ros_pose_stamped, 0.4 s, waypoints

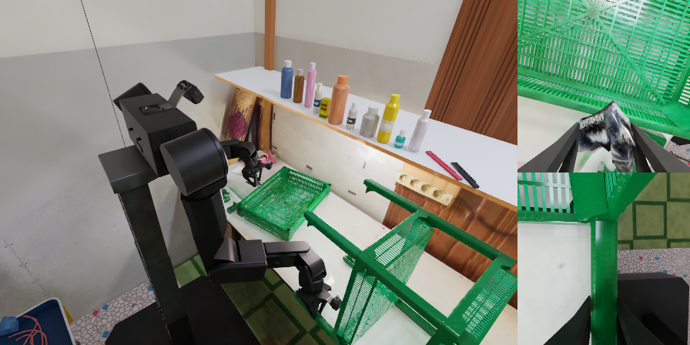R 249 -423 17, -14 -37 -92, -99 2 14, 22. L 429 157 133, 13 -22 -97, -85 -52 0, 50. Camera -181 -690 900, 49 66 -56, 80 -59 0
right_pose: {position: {x: 0.2487, y: -0.4226, z: 0.0169}, orientation: {x: 0.696, y: -0.689, z: 0.084, w: 0.186}}
right_gripper: {position: 0.0219}
left_pose: {position: {x: 0.4294, y: 0.1573, z: 0.1326}, orientation: {x: 0.864, y: -0.486, z: 0.114, w: 0.066}}
left_gripper: {position: 0.0501}

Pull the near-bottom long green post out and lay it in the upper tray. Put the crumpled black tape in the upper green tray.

right_pose: {position: {x: 0.2410, y: -0.4206, z: 0.0166}, orientation: {x: 0.698, y: -0.687, z: 0.087, w: 0.183}}
right_gripper: {position: 0.0183}
left_pose: {position: {x: 0.4094, y: 0.0899, z: 0.1318}, orientation: {x: 0.867, y: -0.490, z: 0.083, w: 0.046}}
left_gripper: {position: 0.0467}
